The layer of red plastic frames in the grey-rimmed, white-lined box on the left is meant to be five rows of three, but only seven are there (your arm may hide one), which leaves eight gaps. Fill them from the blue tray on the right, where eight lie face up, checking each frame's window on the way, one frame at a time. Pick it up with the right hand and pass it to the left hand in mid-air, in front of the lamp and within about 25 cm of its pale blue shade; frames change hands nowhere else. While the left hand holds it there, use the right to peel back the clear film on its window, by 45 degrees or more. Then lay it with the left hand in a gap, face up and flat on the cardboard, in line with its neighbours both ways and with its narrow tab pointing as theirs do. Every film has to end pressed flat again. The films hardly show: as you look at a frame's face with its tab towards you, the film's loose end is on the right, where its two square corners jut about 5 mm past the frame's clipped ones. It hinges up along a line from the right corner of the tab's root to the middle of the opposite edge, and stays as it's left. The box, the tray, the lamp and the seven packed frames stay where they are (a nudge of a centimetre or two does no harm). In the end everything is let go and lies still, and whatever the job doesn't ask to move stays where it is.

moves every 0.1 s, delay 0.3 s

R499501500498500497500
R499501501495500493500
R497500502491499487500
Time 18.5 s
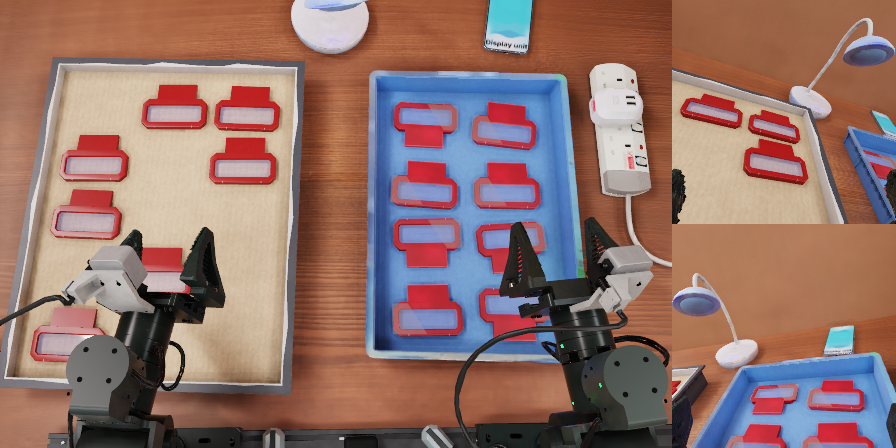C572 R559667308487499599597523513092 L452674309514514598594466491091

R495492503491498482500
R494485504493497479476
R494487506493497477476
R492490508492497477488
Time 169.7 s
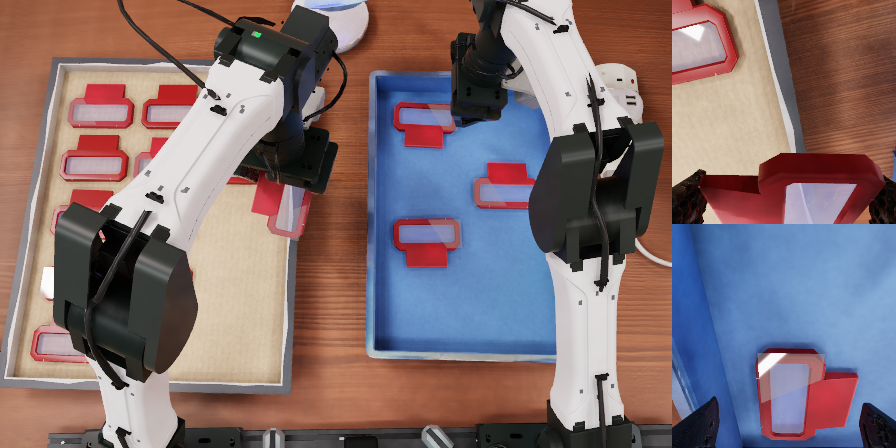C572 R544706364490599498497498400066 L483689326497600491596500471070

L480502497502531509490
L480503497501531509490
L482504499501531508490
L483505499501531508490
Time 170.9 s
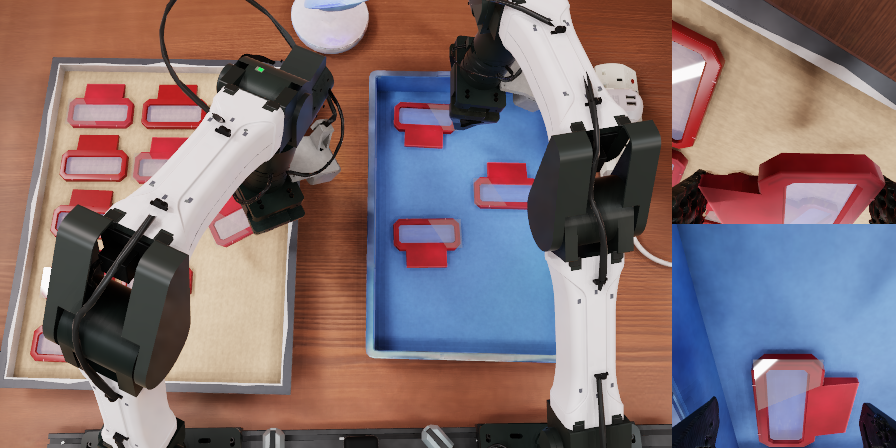C572 R544708364490599497496497400066 L472697322477597495540505409070

L492506500497525509490
L492509499497519508490
L493510500498514507490
L493509500499510506490
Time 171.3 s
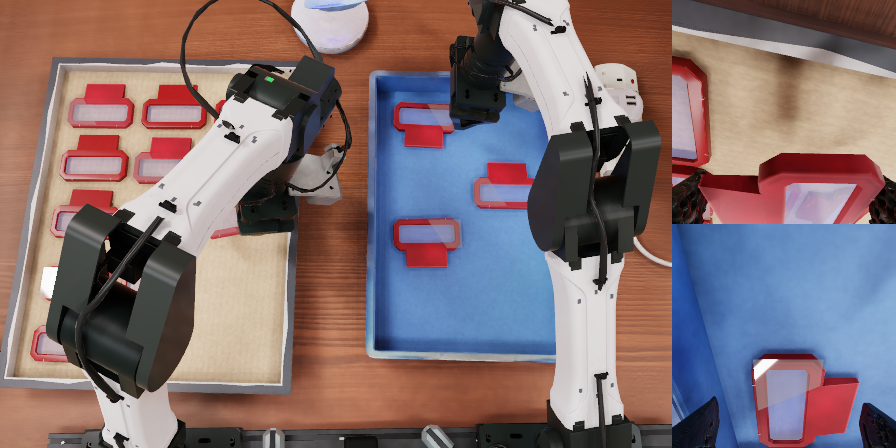C572 R544708364490599497496497400066 L470699322471596498513503401070

L493511499499507506490
L493512498499505505490
L494514497499504505490
L494513497499503505490
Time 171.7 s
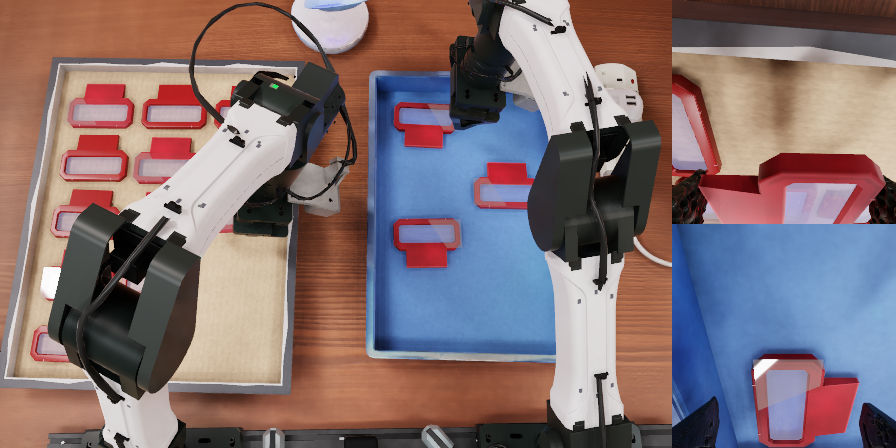C572 R544708364490599497496497400066 L470700322469595501501501400070

L494510497499503505490
L494509497499503505490
L494508497499503505490
L495508498499502505490
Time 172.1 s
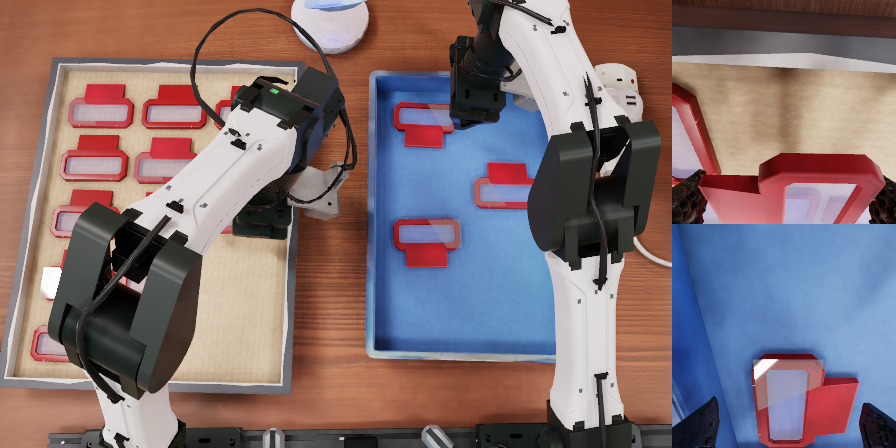C572 R544708364490599497496497400066 L470702322469595502500502400070

L495507498499502505490
L495506498499502504490
L496504499499501503490
L498502500
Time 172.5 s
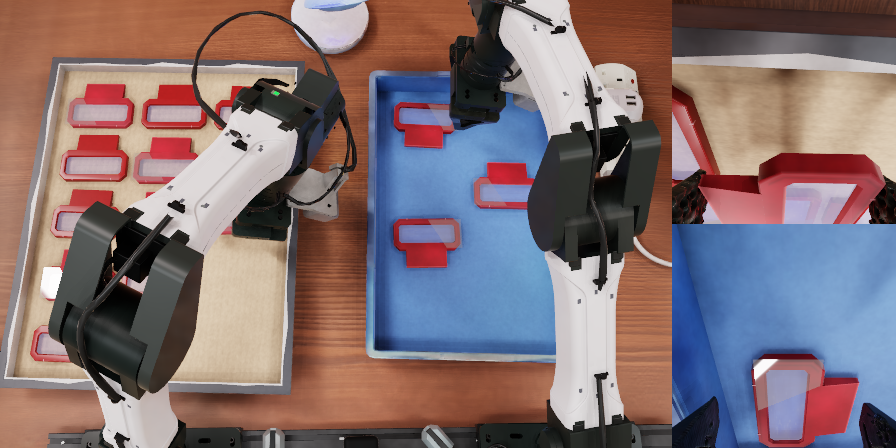C572 R544708364490599497496497400066 L469703322467594502499501400070

hold
hold
hold
hold
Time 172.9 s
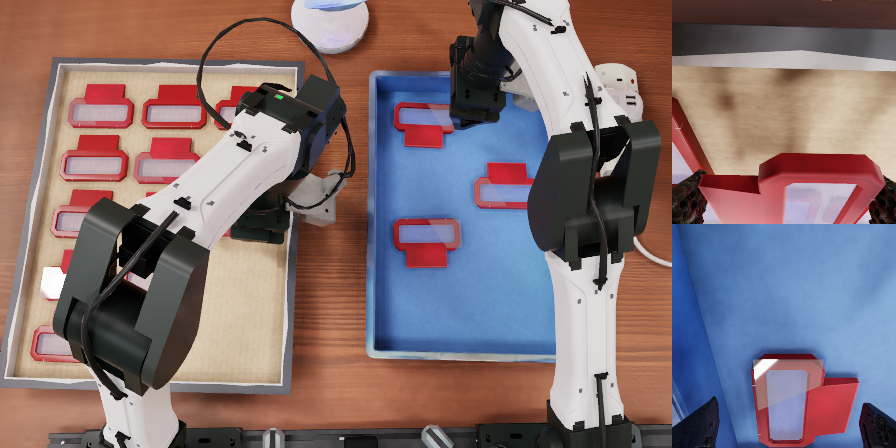C572 R544708364490599497496497400066 L468704321464593501498500400070

R498504500 L503502501501500499490
R497509499500501500500 L504505501
R496513498 L504508500500500498490
R496514497 L502510498
R497512499 L502510497
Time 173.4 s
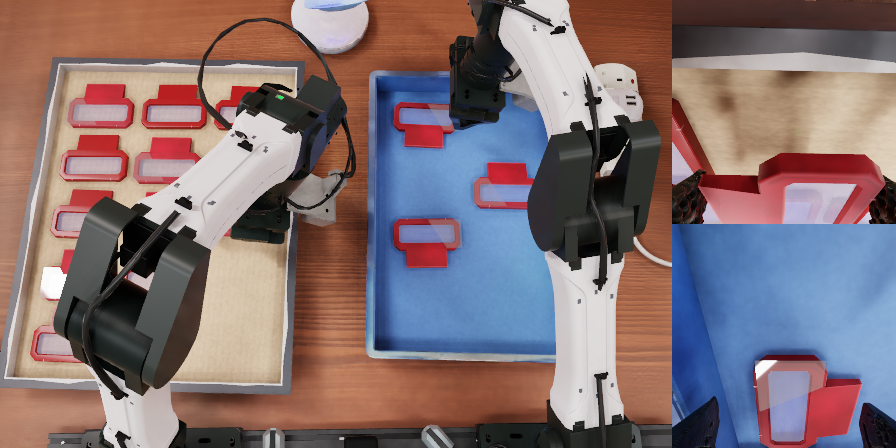C572 R544709364489599498496497400066 L468704322464593502497501400070

R497510498 L502509497
R497509498 L502508497
R497507498 L502506497499500498490
R496506499 L502506497
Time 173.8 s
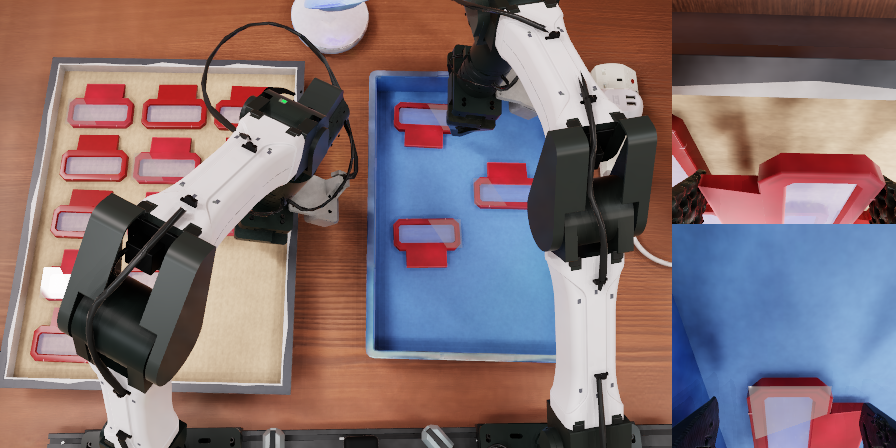C572 R544713364489599498495497400066 L469707322465594503497502400070

R496508499 L502506497
R497511498 L502506497
R497509497 L502505497
R497506498 L502504497
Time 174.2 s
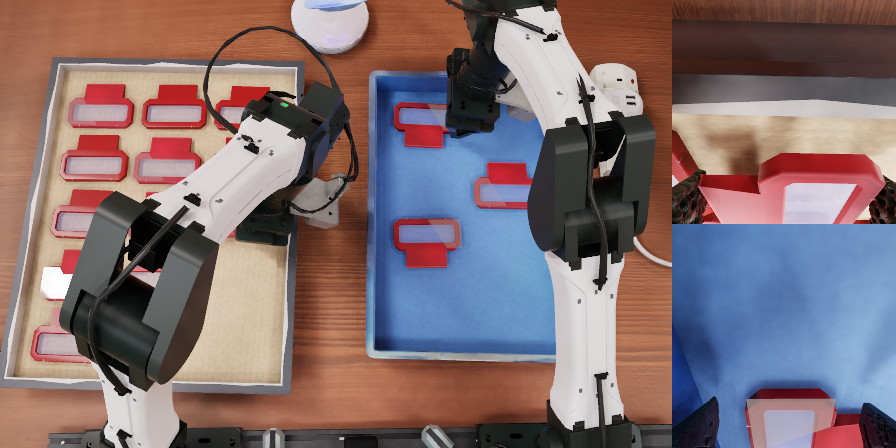C572 R544715364489599498495498400066 L469708322465594503497502400070

R497505498 L502504497
R497505498 L502503497
R497505498 L502503497
R497504498 L501502498
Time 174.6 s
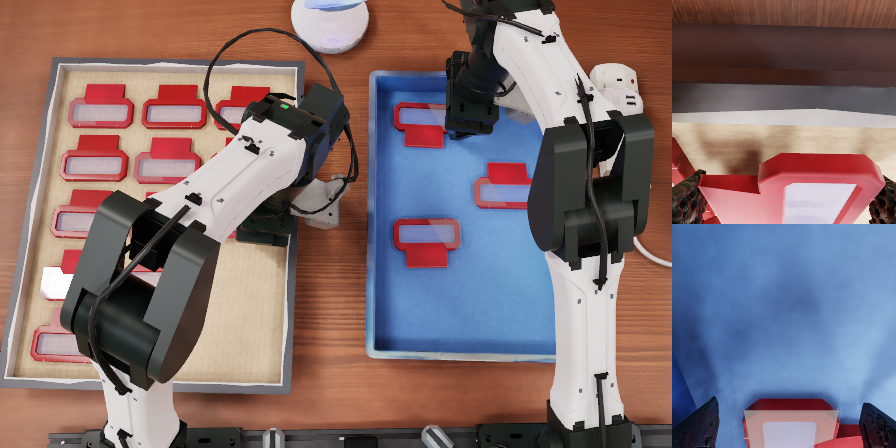C572 R544717364489599498495498400066 L469709322465594503497502400070

R497504498
R497504498
R498504498
R499503499
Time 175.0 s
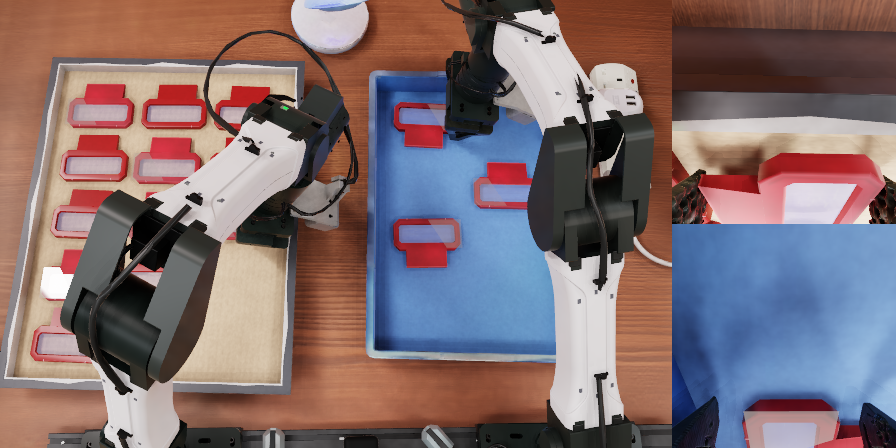C572 R544717364489599498495498400066 L469710322466594502497501400070

hold
hold
hold
R500501500499501500465 L500499501501499500514
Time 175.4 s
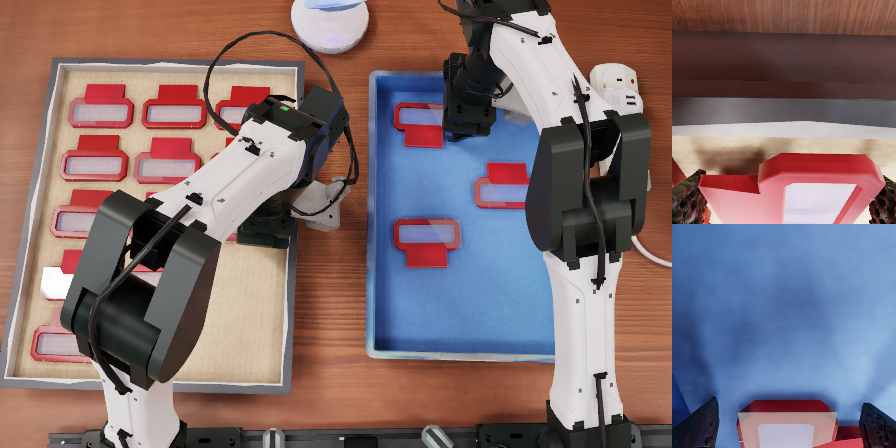C572 R543717363490599498495497400066 L469710322466594502497501400070

R500501500499501500465 L500499501501499500509
R500501500500501500483 L500499500500499500506
R500501500500500500487 L500499500
R500501499499500500487
R500501499499500500487
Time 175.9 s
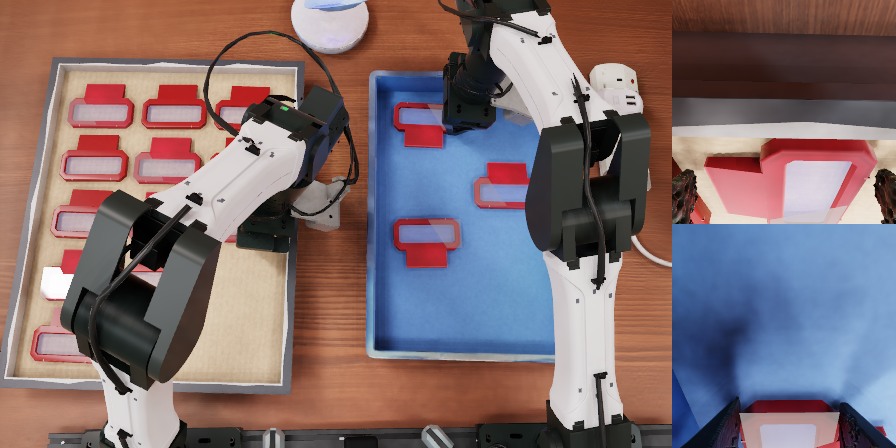C572 R543718364489599498495498400045 L469710322466594502497501400080

hold
R499488506504500501490 L502489505504500498500
R498474511507500502490 L505479510507500496500
R498465511508500502490 L505473510508500496500
R498456512509500502490 L505466511508500496500
R498444511510500502490 L505458512508500496500
R497433511513499502490 L505455511508500496500
R496433511516499502490 L505460510510496496500
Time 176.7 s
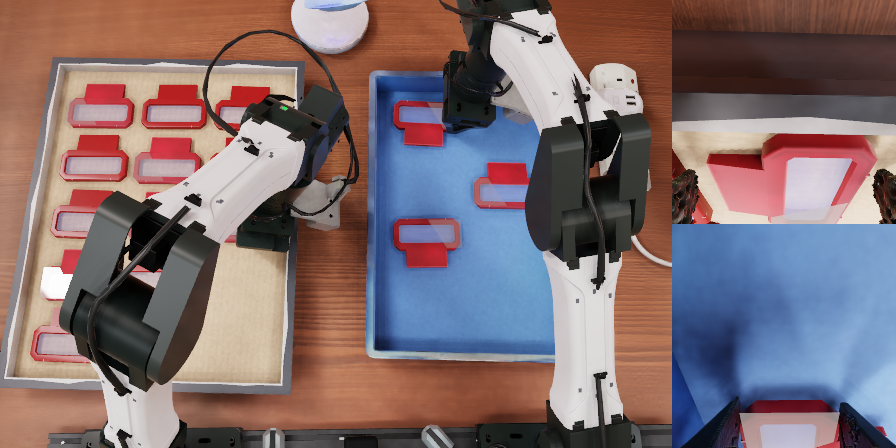C572 R543716364489599498495497400045 L470708322467594503497502400079

R496435511518499502490 L504467509511493495500
R495446506517498502490 L504474507514487493500
R496460501515498502490 L503478506517482492500
R496470496513498501490 L502481504519479491513
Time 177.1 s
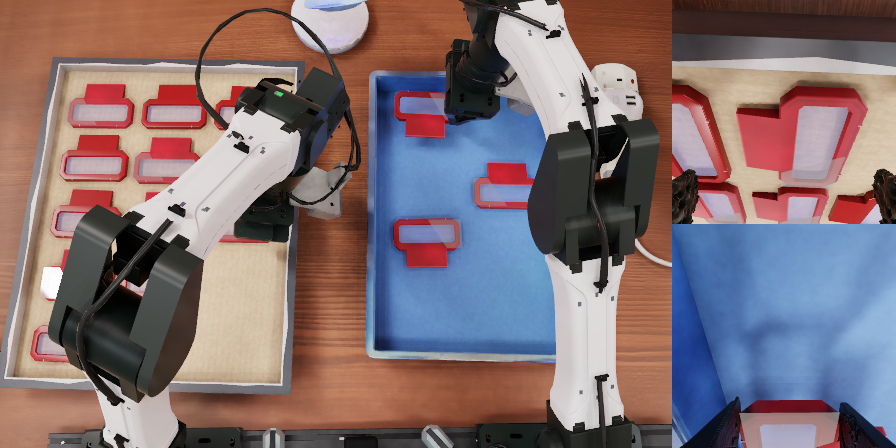C572 R542708365489599502495501400045 L470701323468595506498505400079

R496471495513498500490 L500486501517477490513
R495467495514499500490 L500488499516476490506
R495464496515499500490 L501488499515476489500
R496464495515499500490 L501488499515475489500
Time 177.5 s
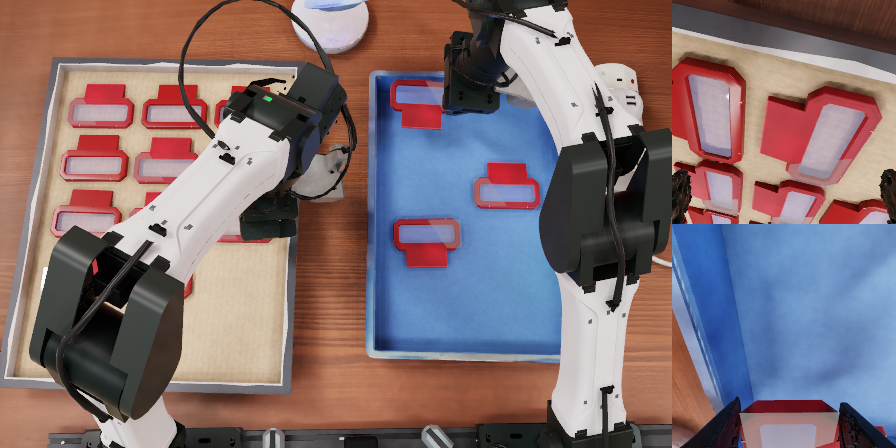C572 R540704365487598512496512401045 L472698325472595515514519403088

R496466494515499499490 L501487500515475488500
R496467493514500499490 L501487500515475487500
R495467492514500499490 L501487500515475486500
R494467492515500499490 L501487500514476486500
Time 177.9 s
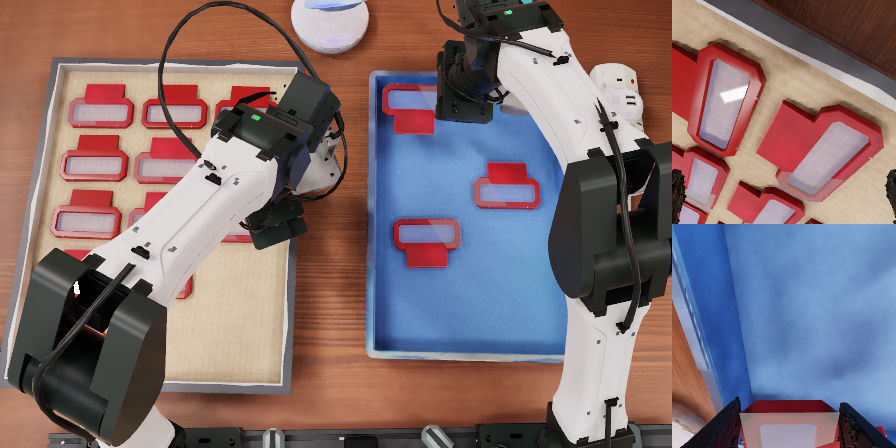C572 R537703363485597521498521402045 L472697326477595522538530412091

R494467491515500499490 L501487500514476486500
R493467490514500499490 L502488500513476485500
R493466490514501499490 L501487500513476484500
R493467490515501499490 L502487501512476484500
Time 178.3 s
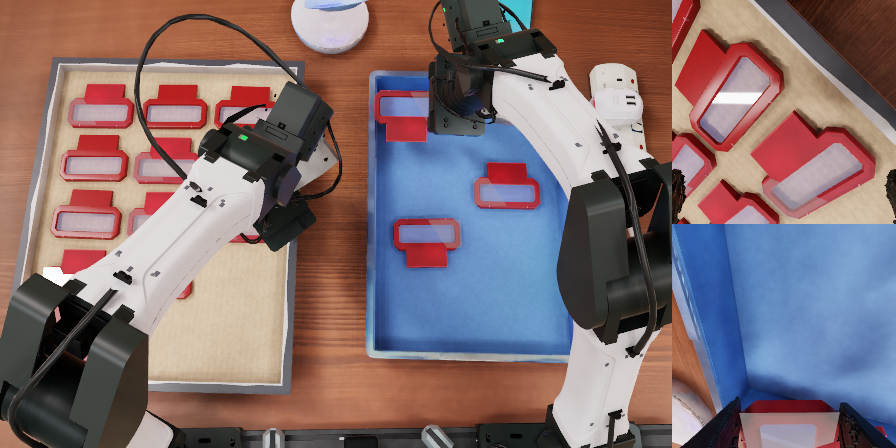C572 R534701360485595529500529404045 L473696327483594530560535428091

R493467489515501500490 L502487500512476484500
R493467488515501499490 L502487501512476483500
R493468488515501499490 L501487500511476482500
R493468489515501499490 L502486501511477482500
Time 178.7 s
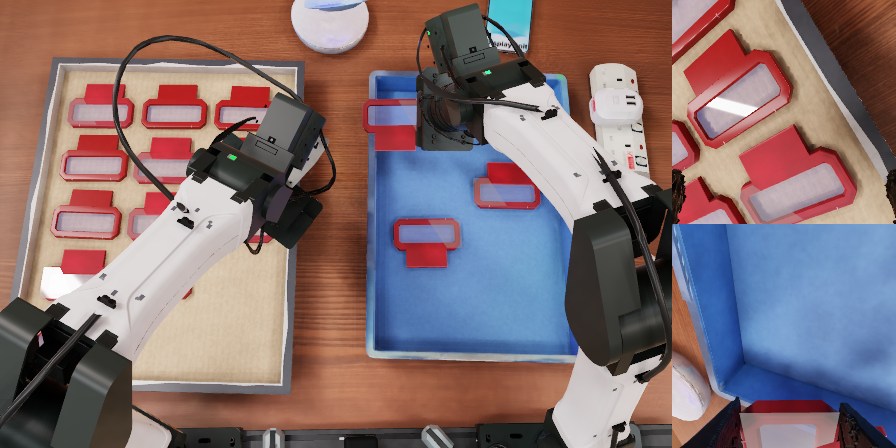C572 R530699356485592537501538407045 L475695328488592538579532447091

R494469489514502499490 L503486501510477481500
R494469489514502500490 L502486501510478481500
R494469489515502500490 L502487501510478480500
R494469489515502500490 L502487500509478480500
